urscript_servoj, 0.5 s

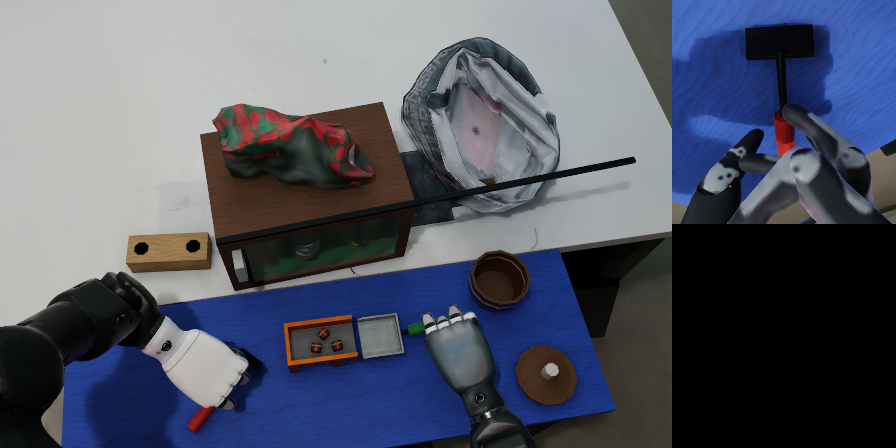R joints -2 -9 15 -14 -97 1 5, 431 -143 34, 51 49 -71, 62 36 70, 15, tips -74 91 151, -80 131 160, -83 101 130, -110 121 131, -97 103 84. L joints -88 37 -134 25 76 -22 72, 370 186 29, -23 20 -95, -72 -70 3, 32, tips 65 95 155, 69 148 160, 74 111 130, 101 133 132, 88 112 84. Camera 140 38 957, 46 -5 -89, -11 -99 0
servoj([-0.0324, -0.1629, 0.2543, -0.2465, -1.6896, 0.0196, 0.0924]) # right
rq_move(209) # right
set_thumb([-0.074, 0.091, 0.151]) # right
set_index([-0.080, 0.131, 0.160]) # right
set_middle([-0.083, 0.101, 0.130]) # right
set_ring([-0.110, 0.121, 0.131]) # right
set_little([-0.097, 0.103, 0.084]) # right
servoj([-1.5273, 0.6523, -2.3472, 0.4405, 1.3202, -0.3811, 1.2573]) # left
rq_move(161) # left
set_thumb([0.065, 0.095, 0.155]) # left
set_index([0.069, 0.148, 0.160]) # left
set_middle([0.074, 0.111, 0.130]) # left
set_ring([0.101, 0.133, 0.132]) # left
set_little([0.088, 0.112, 0.084]) # left

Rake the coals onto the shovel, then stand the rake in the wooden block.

servoj([-0.0306, -0.1636, 0.2556, -0.2465, -1.6884, 0.0196, 0.0892]) # right
rq_move(255) # right
set_thumb([-0.074, 0.091, 0.150]) # right
set_index([-0.080, 0.131, 0.159]) # right
servoj([-1.4861, 0.6389, -2.3485, 0.4673, 1.3365, -0.3475, 1.2544]) # left
rq_move(162) # left
set_thumb([0.065, 0.094, 0.155]) # left
